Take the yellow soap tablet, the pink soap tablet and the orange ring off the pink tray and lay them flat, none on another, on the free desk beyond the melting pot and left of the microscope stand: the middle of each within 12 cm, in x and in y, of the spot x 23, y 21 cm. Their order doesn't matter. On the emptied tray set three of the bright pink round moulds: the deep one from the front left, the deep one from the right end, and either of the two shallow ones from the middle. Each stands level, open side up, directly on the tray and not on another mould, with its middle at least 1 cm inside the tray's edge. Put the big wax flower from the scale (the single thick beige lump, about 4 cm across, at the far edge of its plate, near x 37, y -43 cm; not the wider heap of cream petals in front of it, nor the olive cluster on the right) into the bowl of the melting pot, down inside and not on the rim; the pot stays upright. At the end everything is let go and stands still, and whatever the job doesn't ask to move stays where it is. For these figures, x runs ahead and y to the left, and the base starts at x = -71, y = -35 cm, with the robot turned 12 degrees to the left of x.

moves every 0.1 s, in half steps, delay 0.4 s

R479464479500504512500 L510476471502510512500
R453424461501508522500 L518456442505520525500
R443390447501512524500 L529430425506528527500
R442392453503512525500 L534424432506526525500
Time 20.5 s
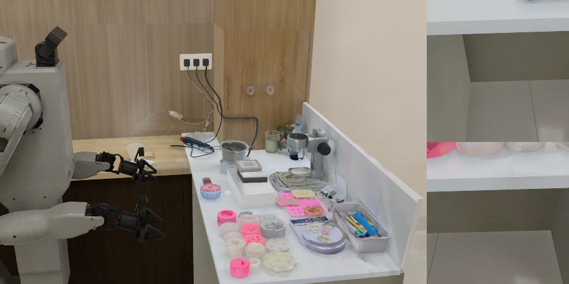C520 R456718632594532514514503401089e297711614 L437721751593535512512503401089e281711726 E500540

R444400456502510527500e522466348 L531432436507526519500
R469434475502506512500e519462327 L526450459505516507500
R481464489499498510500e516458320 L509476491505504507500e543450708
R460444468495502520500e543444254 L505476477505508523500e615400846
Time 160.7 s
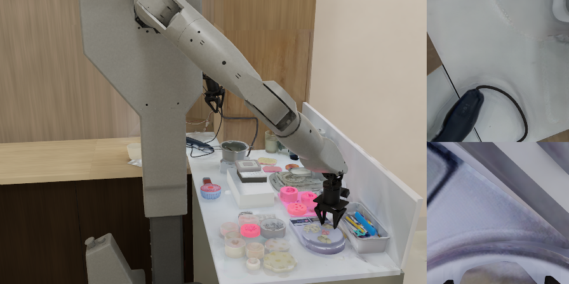C520 R598719640501600502577501437043e531596585 L503668824523597494473500404089e420534842 E500540

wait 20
R500472502
R497442504500498498500
R489434518500496498500
R494436525501496496500
R478452547502494498500
R465464563504492499500
R461472567504492501500
R469486543e516486503
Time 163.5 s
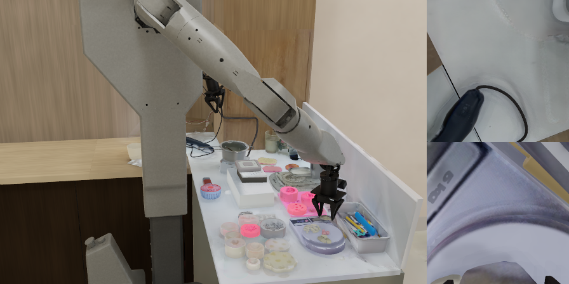C520 R596707643503600501579499439043e530593580 L503668824523597494473500404089e420534842 E500540

R475488542500494500500
R484476558503492496500
R476472571505490497500
R476482559504494499500
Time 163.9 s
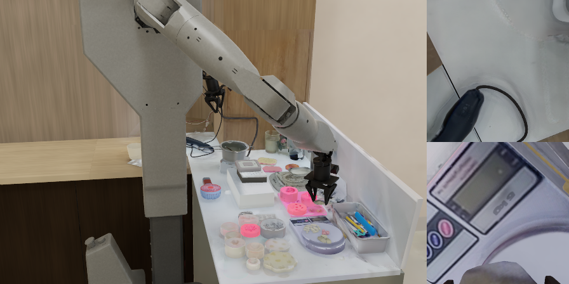C520 R588703654501600503582501442043e532591579 L503668824523597494473500404089e420534842 E500540

R473490554502492498500
R470490558502492498500
R465488565502490498500
R473488556504492501500
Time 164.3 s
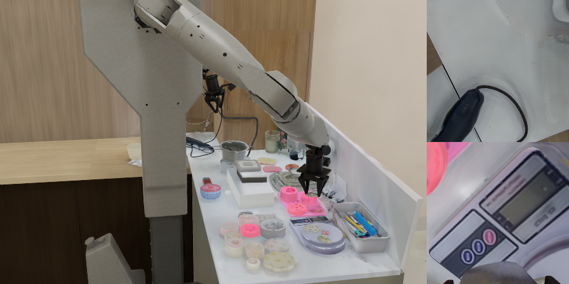C520 R585698664504600505584500446043e534589581 L503668824523597494473500404089e420534842 E500540

R476484559504492499500
R474486561502492498500
R469486568502488498500
R474492557504490501500
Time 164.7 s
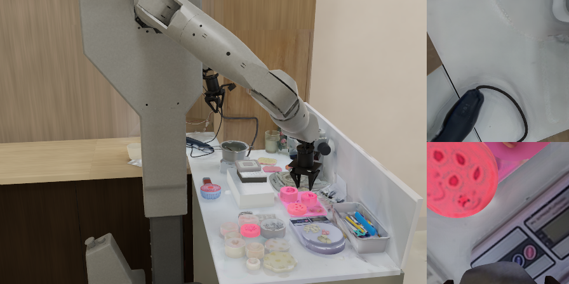C520 R578697673504600506587500450043e536589584 L503668824523597494473500404089e420534842 E500540

R474490561504490499500
R470490560502492498500
R465490567504490499500
R471492556504490501500
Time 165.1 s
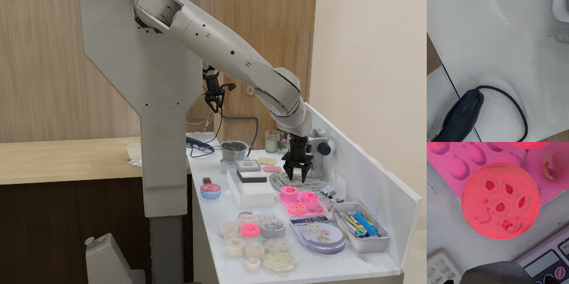C520 R573694686504600509590500456043e539589590 L503668824523597494473500404089e420534842 E500540

R471492556504490499500
R472490560502490498500
R464490569504488499500
R470492558504490501500
